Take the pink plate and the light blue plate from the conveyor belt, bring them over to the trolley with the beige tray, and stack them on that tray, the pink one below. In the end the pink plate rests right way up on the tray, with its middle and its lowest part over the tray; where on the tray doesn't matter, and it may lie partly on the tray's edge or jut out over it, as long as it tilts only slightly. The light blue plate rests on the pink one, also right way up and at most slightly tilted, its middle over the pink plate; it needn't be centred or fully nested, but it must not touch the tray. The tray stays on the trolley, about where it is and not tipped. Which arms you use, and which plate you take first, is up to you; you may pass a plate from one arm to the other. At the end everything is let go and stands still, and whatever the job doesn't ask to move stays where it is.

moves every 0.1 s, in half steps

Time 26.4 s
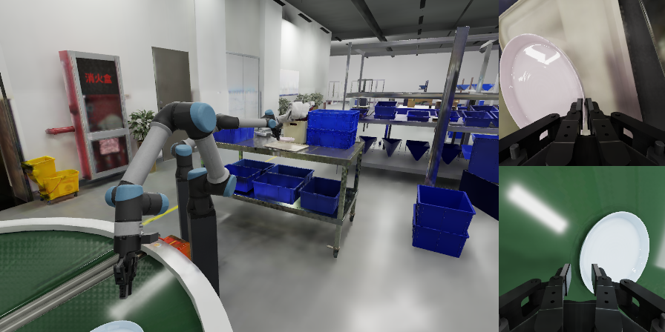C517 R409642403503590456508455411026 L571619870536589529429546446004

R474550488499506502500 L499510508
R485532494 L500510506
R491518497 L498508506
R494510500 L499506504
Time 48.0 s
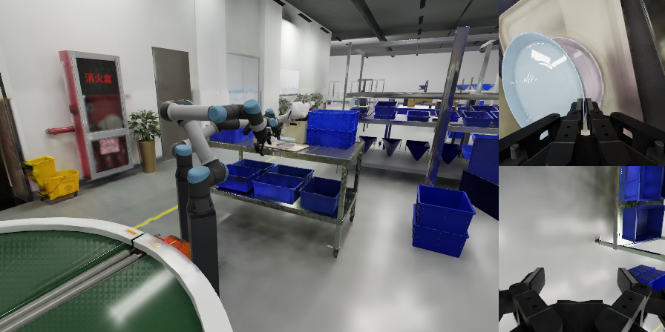C517 R524582602529585544547447570085 L571617871535590528429545445004

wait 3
L501506498
L501510498503500499496
L501524498503500497496
L501536498504500495496
L501546498505500491496
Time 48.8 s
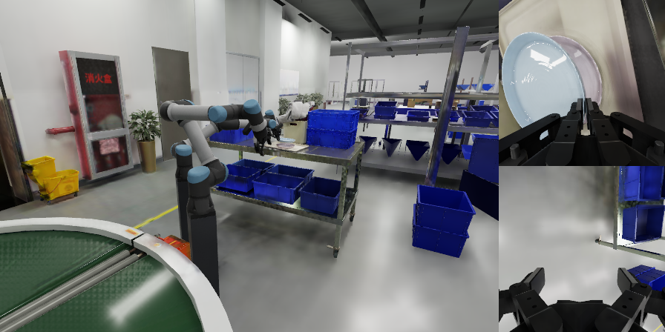C517 R524582602529585544547447570085 L571621871535589529430546445004

L500554496506500489496
L500554496505500491496
L500550496505500491496
L500540496505500493496
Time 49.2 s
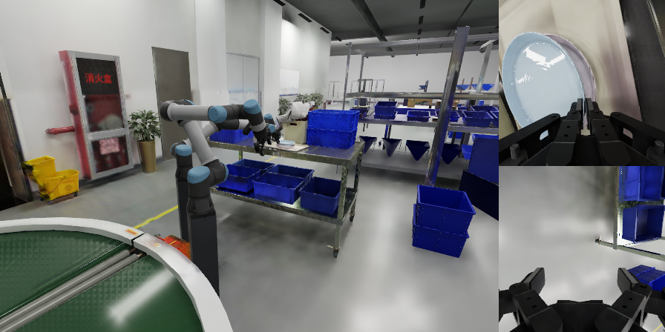C517 R524582602529585544547447570085 L571627871538587530431549446004

L501528496
L501516496
L501508496
L501502496
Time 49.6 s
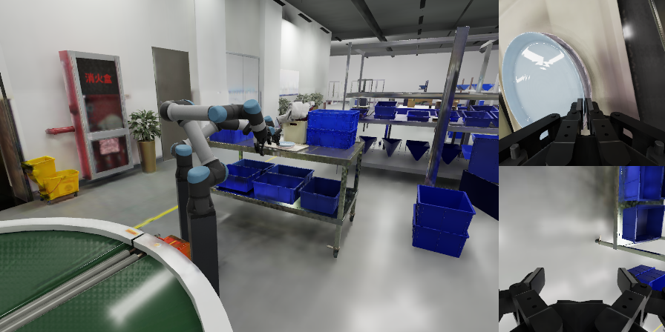C517 R524582602529585544547447570085 L570631871540586532432551447004

L501500496
L501498496
L501496496
L501496496
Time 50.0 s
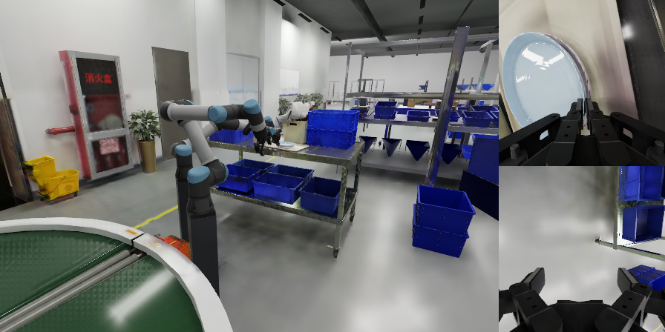C517 R524582602529585544547447570085 L570632871540586532432551447004

L501496496
L501494498
L501496498
hold
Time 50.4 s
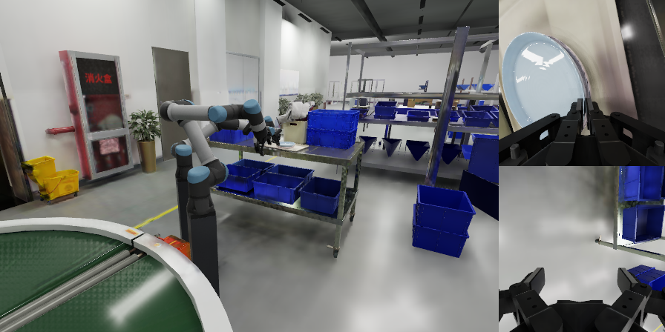C517 R524582602529585544547447570085 L571631870540586532432551447004

hold
hold
L499500502500500500514
L499500502500500500506
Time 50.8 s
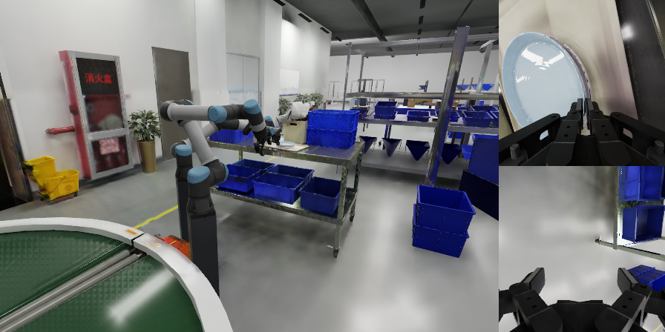C517 R524582602529585544547447570085 L571631870540586532432551447004

L499498502500500500517
L499498502500500500517
L496492499500500500518
L495488496500500500512
